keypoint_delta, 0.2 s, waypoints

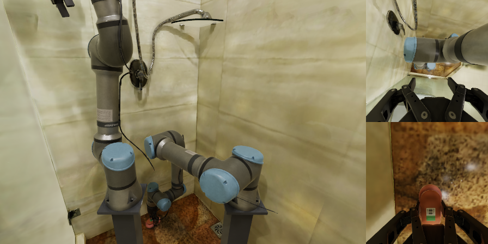R -205 1084 869, -2 100 -1, 57 0 -82, 54. L -354 -133 604, 28 96 7, 66 -15 -74, 87. Camera 1112, 0 35 94, 100 -1 0

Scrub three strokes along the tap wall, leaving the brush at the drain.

R479500494514500459470500525 L500499500501500498501501499
